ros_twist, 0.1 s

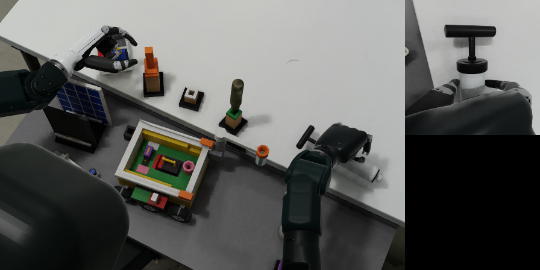R 619 -217 38, 23 9 -97, 97 -8 22, 36, tips -24 95 168, -30 153 193, -35 84 132, -58 91 125, -76 101 110. L 576 257 140, 53 -84 -9, 85 53 1, 36, tips 34 79 176, 42 152 193, 45 88 133, 67 94 123, 84 103 107. Camera 14 -225 1214, 38 21 -90, 49 -87 0

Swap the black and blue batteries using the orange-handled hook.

right_twist: {linear: {x: -0.004, y: 0.003, z: -0.013}, angular: {x: -0.01, y: 0.03, z: 0.00}}
right_gripper: {position: 0.000}
right_thumb: {thumb_x: 0.000, thumb_y: 0.000, thumb_z: 0.000}
right_index: {index_x: 0.000, index_y: 0.000, index_z: 0.000}
right_middle: {middle_x: 0.000, middle_y: 0.000, middle_z: 0.000}
right_ring: {ring_x: 0.000, ring_y: 0.000, ring_z: 0.000}
right_little: {little_x: 0.000, little_y: 0.000, little_z: 0.000}
left_twist: {linear: {x: 0.000, y: 0.000, z: 0.000}, angular: {x: 0.00, y: 0.00, z: 0.00}}
left_gripper: {position: 0.043}
left_thumb: {thumb_x: 0.000, thumb_y: 0.000, thumb_z: 0.000}
left_index: {index_x: 0.000, index_y: 0.000, index_z: 0.000}
left_middle: {middle_x: 0.000, middle_y: 0.000, middle_z: 0.000}
left_ring: {ring_x: 0.000, ring_y: 0.000, ring_z: 0.000}
left_little: {little_x: 0.000, little_y: 0.000, little_z: 0.000}
